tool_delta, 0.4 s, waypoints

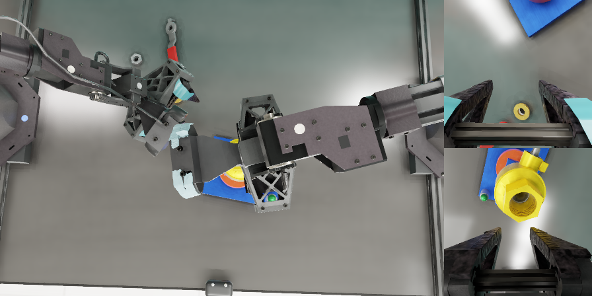R 68 598 92, 4 100 8, -13 -7 99, 34. L -60 740 205, 58 81 -1, -60 42 -68, 54. Camera 811, 1 98 18, 100 -1 0

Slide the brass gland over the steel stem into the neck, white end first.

R491493492497503462499 L472493502473476515499
